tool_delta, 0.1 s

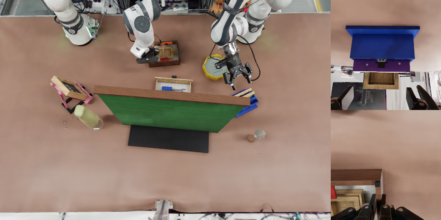R -115 1002 693, -2 98 20, -99 0 -10, 9. L 387 923 456, 39 41 -82, 90 1 43, 85. Camera 1042, -1 94 34, 100 2 0

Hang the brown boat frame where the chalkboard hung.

R497501490499500500491 L500500500500500500501
